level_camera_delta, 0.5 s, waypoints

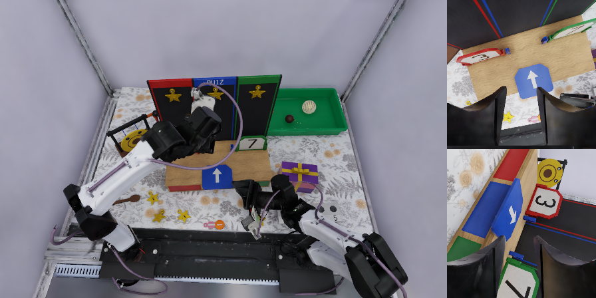R 51 868 353, -91 36 22, -35 -93 8, 40. L -59 691 439, 17 69 71, 98 -1 -22, 42. Camera 999, 0 86 51, 100 -1 0

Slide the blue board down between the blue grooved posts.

R484537511500497500501 L500501499499500500501
